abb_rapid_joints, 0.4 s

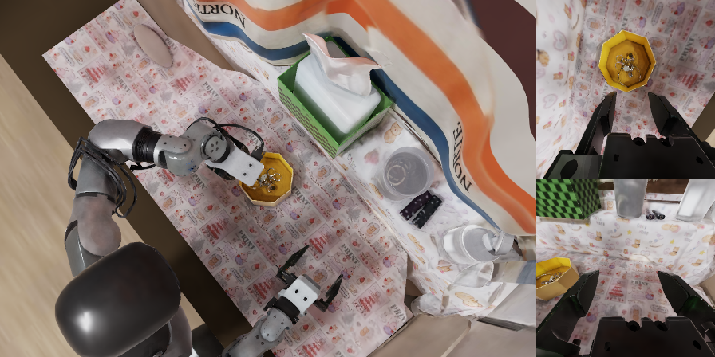R joints -3 -4 2 -39 2 40 11, 304 -125 122, 94 21 -28, 21 -98 0, 82. L joints -67 64 -44 -22 -20 74 -56, 291 139 116, 22 -27 -94, -93 -34 -12, 45. Camera 214 -62 1072, 11 15 -98, 80 -60 0
T_ROB_R: MoveAbsJ [-2.8,-4.2,1.7,-39.2,2.0,40.3,11.3], vmax, fine, tool0;
T_ROB_R: g_MoveTo 81.8;
T_ROB_L: MoveAbsJ [-66.7,64.4,-44.2,-22.3,-19.7,73.6,-56.3], vmax, fine, tool0;
T_ROB_L: g_MoveTo 45.0;

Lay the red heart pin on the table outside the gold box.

T_ROB_L: MoveAbsJ [-79.4,55.5,-60.1,-8.7,-13.0,69.6,-62.8], vmax, fine, tool0;
T_ROB_L: g_MoveTo 44.3;
